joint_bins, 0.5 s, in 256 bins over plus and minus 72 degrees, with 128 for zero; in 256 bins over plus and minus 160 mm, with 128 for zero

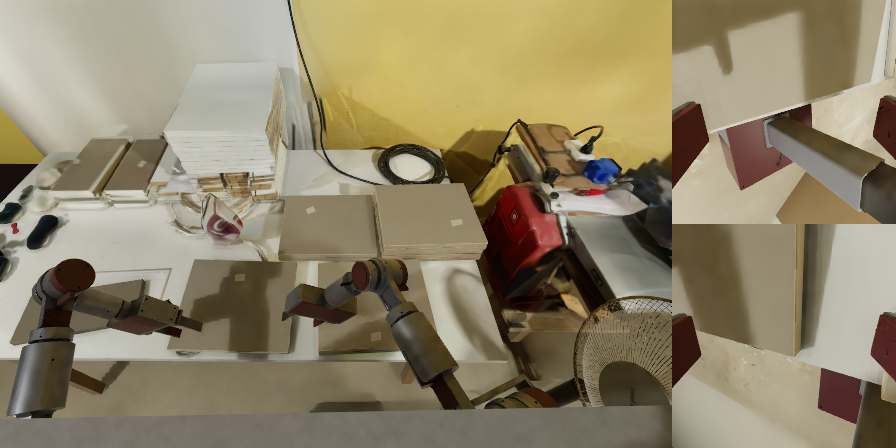R joints 120 -111 -103 -53 17 72 18, 418 101 111, 8 51 -85, 1 -86 -52, 84. L joints -93 -86 79 -99 -40 103 5, 392 397 118, 5 -57 -82, -7 -82 57, 84. Torso joints 359. Base. Head 0 50. Camera 58 3 925, 65 0 -76, -2 -100 -1

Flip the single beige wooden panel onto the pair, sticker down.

128 128 128 128 128 128 128 255 128 128 128 128 128 128 128 254 128 146 136 128 128 128
